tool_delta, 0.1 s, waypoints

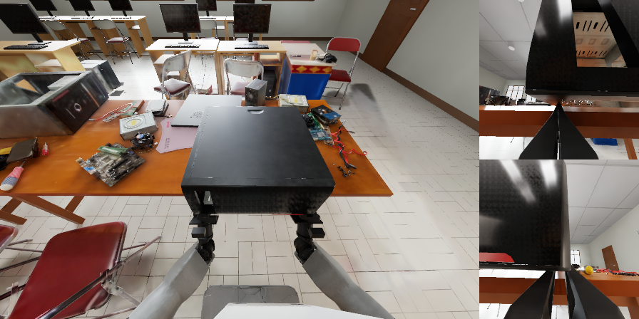R 257 537 272, -1 -75 66, 100 -1 0, 15. L -137 552 275, -1 -72 70, 100 -1 0, 0. Base. Head 0 50. Camera 554, 0 76 65, 100 0 0

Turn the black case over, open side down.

R497500489499497500485 L499500492499499499500 B500500500 E500496
